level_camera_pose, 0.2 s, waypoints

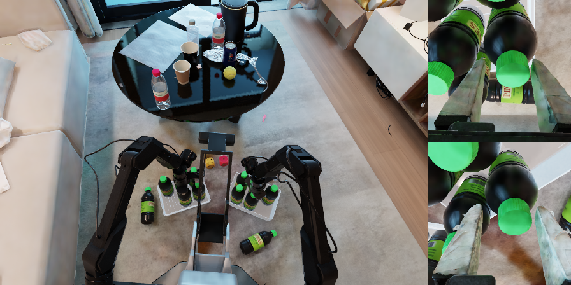R 211 1122 413, 9 99 6, 50 0 -86, 47. L -128 1122 435, -1 100 0, 17 0 -99, 46. Camera 1309, 2 85 53, 100 -2 0
R553780353509599506550500414047 L468780359499600500517500401046

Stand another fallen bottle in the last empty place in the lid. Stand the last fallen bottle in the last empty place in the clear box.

R553782352510599505550499413048 L467782358499600499516499401048
